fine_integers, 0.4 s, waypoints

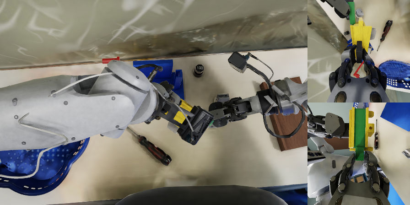R 360 -106 207, -16 92 -37, 25 -32 -91, 26. L 378 1 238, 22 -35 -91, -76 52 -39, 15. Camera 189 27 908, 28 0 -96, 0 -100 0
35978,-10598,20719,-19125,-3562,-159,2611,37825,95,23771,-13719,27024,-6579,1520

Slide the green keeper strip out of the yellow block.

32968,-14554,21406,-19132,-3570,-152,0,37949,112,23994,-13718,26923,-6491,0
